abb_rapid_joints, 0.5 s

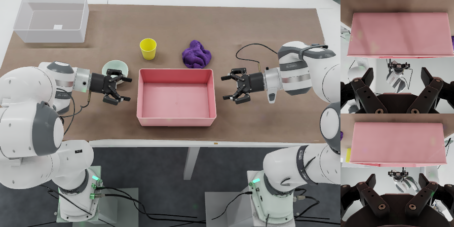R joints 8 -17 -11 -160 75 107 38, 336 -183 133, -1 94 -34, -100 -1 -1, 88. L joints 10 -22 -12 -162 -78 101 -41, 324 186 132, 0 -94 -35, 100 0 0, 88. Camera -276 30 1121, 45 0 -89, 1 -100 1
T_ROB_R: MoveAbsJ [8.3,-17.1,-10.8,-160.1,74.8,106.6,38.2], vmax, fine, tool0;
T_ROB_R: g_MoveTo 87.6;
T_ROB_L: MoveAbsJ [10.3,-21.7,-12.1,-162.4,-77.9,100.7,-40.5], vmax, fine, tool0;
T_ROB_L: g_MoveTo 87.6;

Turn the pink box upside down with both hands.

T_ROB_R: MoveAbsJ [8.3,-16.5,-11.0,-160.3,74.8,106.5,38.6], vmax, fine, tool0;
T_ROB_L: MoveAbsJ [10.4,-20.4,-12.1,-161.4,-78.1,100.9,-40.1], vmax, fine, tool0;
